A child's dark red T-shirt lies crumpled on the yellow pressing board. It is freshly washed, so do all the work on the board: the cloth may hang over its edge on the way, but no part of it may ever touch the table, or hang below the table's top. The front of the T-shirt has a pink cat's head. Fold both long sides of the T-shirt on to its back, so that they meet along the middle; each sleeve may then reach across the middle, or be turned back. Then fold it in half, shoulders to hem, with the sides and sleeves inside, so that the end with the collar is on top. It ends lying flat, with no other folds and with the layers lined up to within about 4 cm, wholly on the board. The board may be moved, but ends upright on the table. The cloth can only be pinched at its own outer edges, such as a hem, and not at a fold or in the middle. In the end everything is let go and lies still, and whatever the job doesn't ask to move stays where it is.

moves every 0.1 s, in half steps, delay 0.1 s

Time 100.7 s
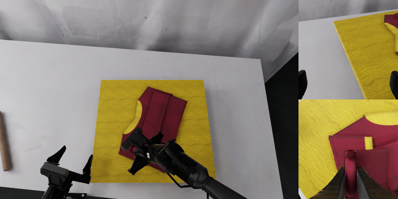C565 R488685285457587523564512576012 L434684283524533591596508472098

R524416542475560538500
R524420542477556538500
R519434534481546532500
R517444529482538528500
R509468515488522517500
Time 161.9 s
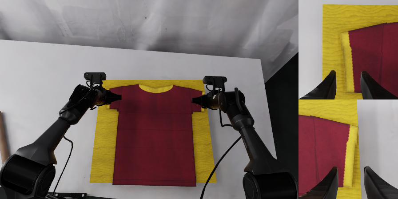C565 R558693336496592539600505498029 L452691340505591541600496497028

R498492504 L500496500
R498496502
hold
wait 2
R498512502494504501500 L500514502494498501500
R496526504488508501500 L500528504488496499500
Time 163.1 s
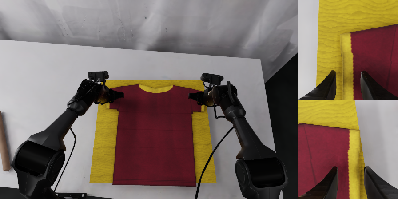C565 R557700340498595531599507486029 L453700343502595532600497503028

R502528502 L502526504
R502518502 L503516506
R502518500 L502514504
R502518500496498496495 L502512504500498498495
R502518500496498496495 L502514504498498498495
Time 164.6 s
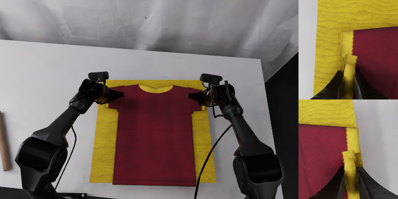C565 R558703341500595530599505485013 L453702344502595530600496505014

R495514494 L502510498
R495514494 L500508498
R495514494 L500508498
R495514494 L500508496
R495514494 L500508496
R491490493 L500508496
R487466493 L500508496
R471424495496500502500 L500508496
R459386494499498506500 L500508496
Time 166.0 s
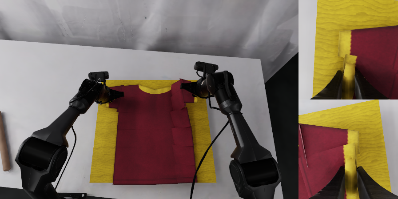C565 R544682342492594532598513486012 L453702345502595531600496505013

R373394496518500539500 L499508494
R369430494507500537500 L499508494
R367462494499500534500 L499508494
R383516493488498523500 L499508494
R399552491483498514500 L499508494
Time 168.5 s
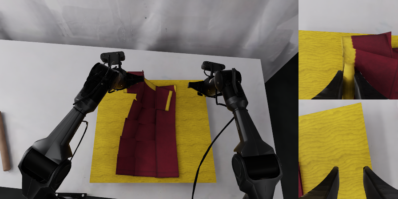C565 R554687344494596528598511485027 L478665345514588546599484499012

R501462494506498503500 L568454492511500491500
R501462494506498503500 L546466494508500495500
R501464494506500501500 L520462496508498497500
R504464496506500501500 L502458496508498497500
R504470496 L492456497508498497500
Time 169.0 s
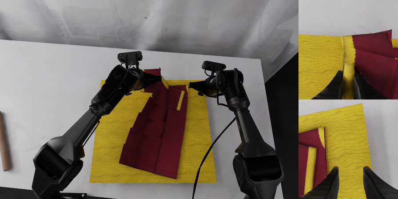C565 R554685343493595530598512486027 L492664345519585548598480497012

R504482498 L490456497508498497500
R502490500 L490456497508498497500
R500494500 L491456495508498497500
R500496502 L491460495508498499500
R500496502 L494466497
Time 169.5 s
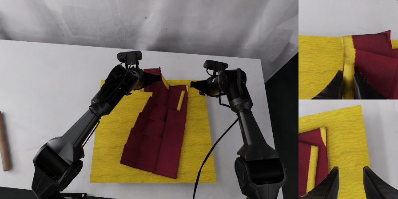C565 R555683343493595530598512486027 L492662345519585550598480497012

L498480498
L500494498
hold
hold
hold
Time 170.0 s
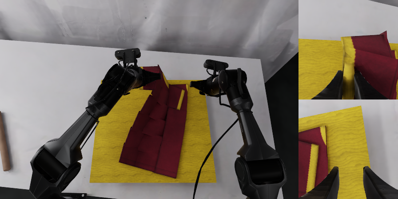C565 R555683343492595530598512486027 L491658345519583552598480497012

hold
hold
hold
hold
hold
hold
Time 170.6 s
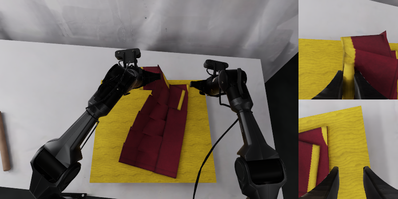C565 R555683343492595530598512486027 L491659345519583552598480497012

hold
hold
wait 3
L516508501
L534516499498500498500
L560540498494502499500
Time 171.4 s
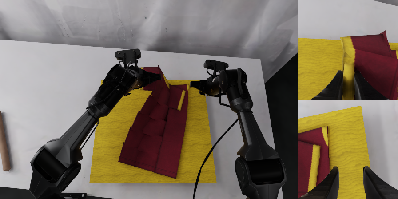C565 R555683343492595530598512486027 L492659344519584552598480497012

L580560501492502497500
L578594501484500497500
L572618501476496498500
L532632503472494505500
L496636500469494509500
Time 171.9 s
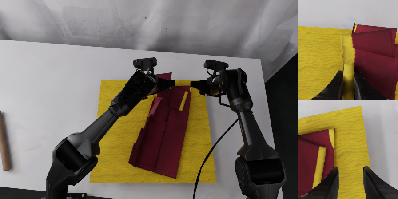C565 R555683343492595530598512486027 L505675344518588544598480500012

L464616499473496515500
L446598501478496518500
L448572503486498517500
L458554504491500515500
L474536502497502510500
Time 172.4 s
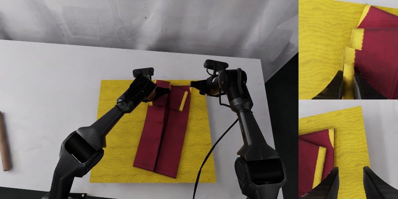C565 R555683343492595530598512486027 L499694343508595531599489506012

L484524505499502506500
L490516505
L492510505
L492512505
L492510505
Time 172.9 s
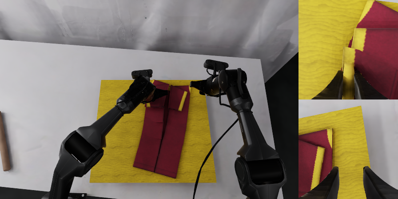C565 R555683343492595530598512486027 L497696342506595530599492506012

L494510505
L496508502
L498508502
L498504500
hold
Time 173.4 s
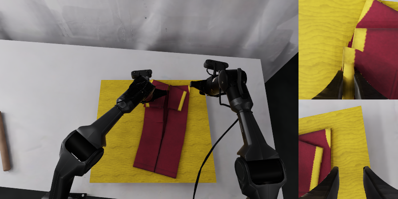C565 R555683343492595530598512486027 L496697343505595529600493505012

hold
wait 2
L500498500500500500514
L500498500500500500514
R502500500500496500500 L500484496502502500508
R504500500502490498500 L499468492502502498500
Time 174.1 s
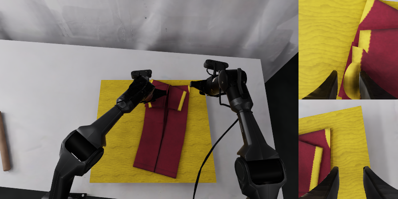C565 R555683343492595530598512486027 L496698343505595529600493505025

R506498501502482496500 L497454490504512498500
R504498502504476496500 L497444490506520497500
R500498504503472494500 L496448498506538499500
R497494506505468493500 L496458504506550501500
R493492509507466493500 L499468512508564503500
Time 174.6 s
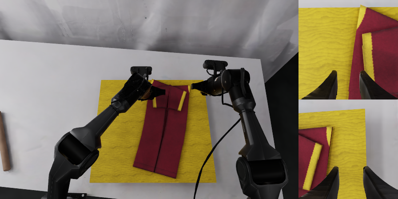C565 R555682343490595531600510501027 L495690344509594532599494490025

R491492509507466493500 L502470518510570503500
R491494509507464493500 L504470524516576503500
R489494511507464493500 L509466527518576502500
R489496511507460493500 L511464529522578502500
R487502513507458491500 L513464529524576502500
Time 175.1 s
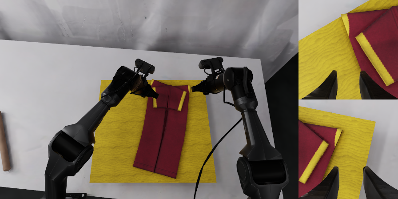C565 R554679345486593534596505526027 L492687348520593530583501444025

R485514515509448489500 L517476531526578504500
R484522518509440485500 L521486530528578503500
R482528522512428483500 L527496530529578505500
R480530528514422483500 L529500529531576505500
R479532530518418482500 L531502529533576505500
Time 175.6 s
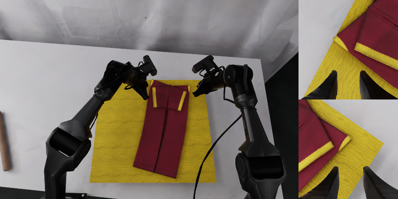C565 R551679348479591535578494563027 L494685354533589531541516410025

R479532530520416482500 L531502529535574505500
R479532528522416480500 L531500529537572505500
R479532528524418482500 L529500529537570505500
R478530526523426484500 L529498527537564505500
R480530524523432486500 L526498524534560503500
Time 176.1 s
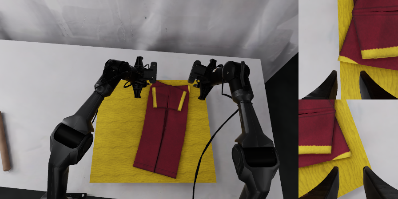C565 R547684354470589534528474592027 L497688360543585530489538408025

R484526520519446488500 L524496520528546501500
R487524515515456491500 L522494516524538500500
R491518511508474495500 L517490510514522497500
R495514507502488498500 L514488505508510495500
R498512502 L512488503503502494500
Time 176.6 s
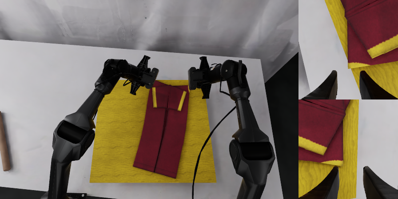C565 R545686358464587534494461592027 L499690363549582530462551423025

R498512498 L512488501
R498514496 L512490499
R497516494 L512490499
R498514496 L510492497
R498508496 L506494497
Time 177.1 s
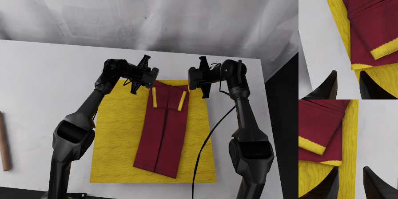C565 R545687358464587534493461592027 L500689363550581531463552423025

R498506496 L504494500
L502496500
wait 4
R494516501498500500500
R486530501494500501500
R474552504490500501495
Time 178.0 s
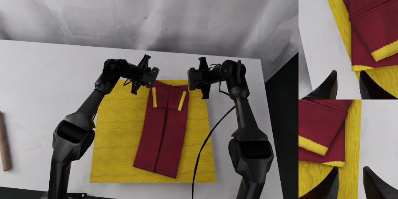C565 R545689357464587532494463593027 L501689363551580530464552423025

R467570507488500499495
R465562509490500499500
R471546515
R483524516502500498500
R489518515
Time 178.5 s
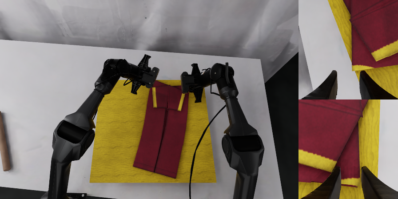C565 R539700357463590525494471596022 L501689363551580531464553423025

R493518511
R495516509
R496518504498498498495
R498518504498498498495
R498518500498498496492
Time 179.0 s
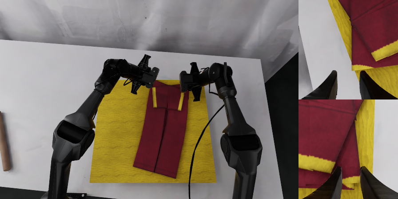C565 R539701359463589527494469595019 L501689363551580531464553423025

R500516500498498496492
R500516498498498498494
R500514498498500498495
R500512498498500498495
R500512498498500498495
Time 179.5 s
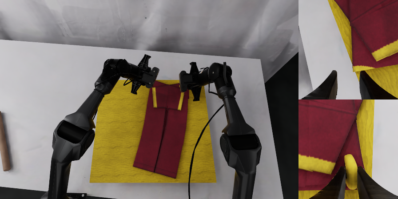C565 R538701359463589527494469595012 L501689363551580531464553423025

R500512498498500498506
R500510498
R500510498
R500510498
R500508498
R500508498
R500508498
R500508498
R500506498
R500508498
R500508498
R500506498
R500506498
R494504497500496500500 L496498496496498502500
R490498497502494500500 L489498493492496503500
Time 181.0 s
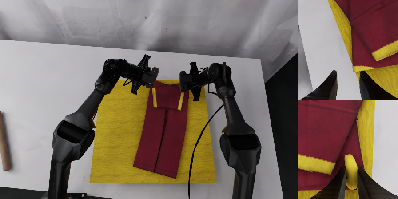C565 R538701359463589527494469595012 L501689363551580531464553423025

R478498496502488500500 L477498486486490505500
R465496493504484500500 L466502479481486508500
R455496492504482502500 L458502476477484510500
R445496491504480502500 L451504474475482512500
R443496489504480504500 L456508476479484512500
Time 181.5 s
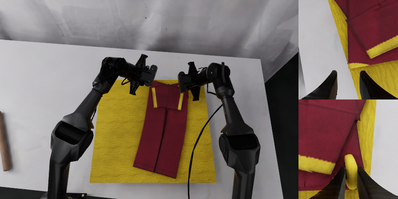C565 R537701360463589527488466593012 L497687361547584527469545416025

R445496489502482504500 L462506479483486510500
R455496488500486504500 L475504486489492507500
R463498487499490506500 L481510490491496507500
R469498487497494506500 L485512491493498507500
R471498487497494506500 L487512493494500505500
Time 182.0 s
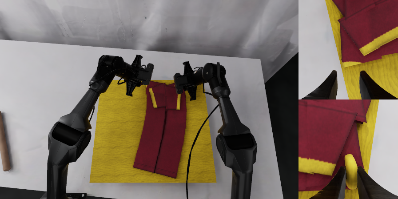C565 R533701360463588528482464591012 L493686358543587524474537411025

R471498487497494506500 L489510495496500504500
R471498487497494506500 L489510495
R477498488496496504500 L491510495
R501498494 L494508497
R518498498 L496506496
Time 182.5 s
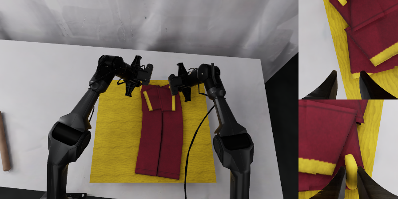C565 R526701359458587525480464591012 L492687358541588524474536411025

R520498502 L498504498
R518498502
R514498501
R510498501
R506498501
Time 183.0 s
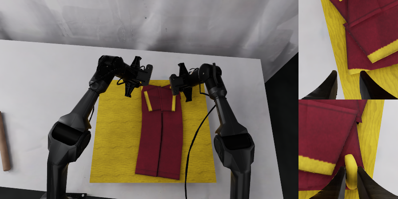C565 R528701358458588525481465592012 L491688358541588523474535410025

hold
hold
hold
hold
hold
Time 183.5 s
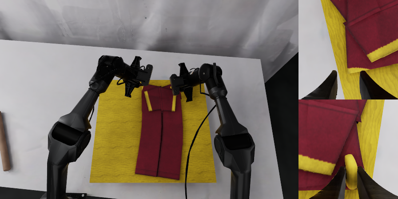C565 R528701358459588525481465592012 L491688358541588523474535410025

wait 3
L505514506496496500500
L509528509492494501500
L515552515488488503495
L520574516482486504495
L521572512486488503500
L523560506490494503500
L518538502
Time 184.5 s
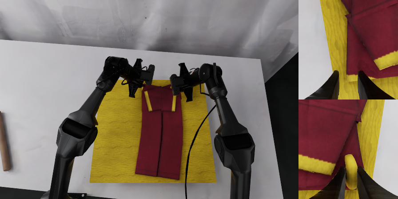C565 R528701358459588525481465592012 L493699361537591519480528406021

L516522504
L514514503
L512512503
L512512501500500498495
L512512501498500498495
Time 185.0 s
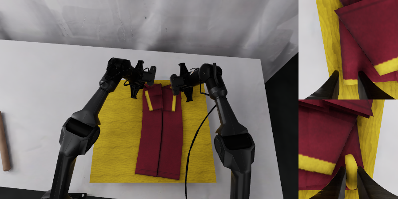C565 R528701358459588525481465592011 L494701362537591519481528406019

L510514499498500500492
L510512499498500500493
L508512495498500500494
L508512495498500500495
L506510495498500500495
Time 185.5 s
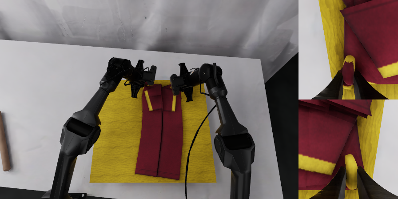C565 R528701358459588525481465592011 L494701362537591520481528406012

L506510495498500500495
L506510495498500500506
L506508495
L504508496
L502508496
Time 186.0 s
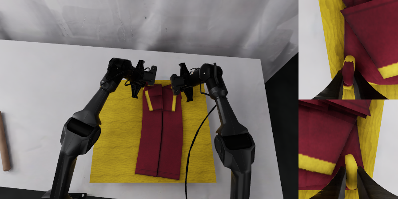C565 R528701358459588525481465592011 L495701362537591520481528406012

L502508496
L502506496
L502506496
L500506496
L500506496
L500506496
L500504496
L500504496
L500504496
L500504496
L500504496
L500504496
L500504498
L500504498
L500504498
R497488510512498499500 L499490508510498499500
R496476522522496500500 L498474518522496500500
R492452541542494498500 L495446537544494498500
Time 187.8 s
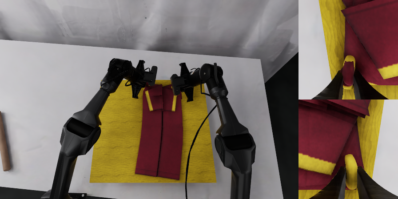C565 R529701359460588526480464591011 L495701362537590522482530406012

R488428561558492497500 L493418555564492498500
R485392580572496495500 L491382573580494497500
R484360588578500495500 L490346583588496496500
R484328584580506497500 L490312587590498494500
R485310578578510497500 L490290587589500490500
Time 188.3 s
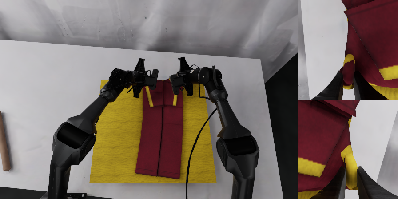C565 R529694369463578551473438574011 L496695369535578552483560421012

R491318559576516493500 L487296572583502486500
R496328545573524489500 L483310554577504487500
R499338528574522491500 L479324536573504489500
R497346516576516495500 L480330526571502487500
R496354502574502501500 L479334514569498488500
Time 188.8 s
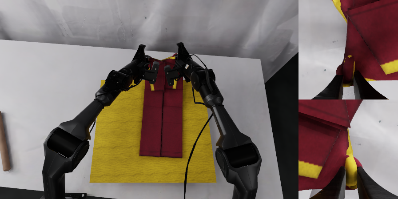C565 R527672379477552582471416546011 L498672378542548577483588455012

R495354490573490505500 L478336504567494490500
R496366482561484508500 L477346486564492492500
R494384478545482512500 L477370488548492496500
R495392466537474513500 L476376480544490494500
R495402466531474509500 L476386482540490496500
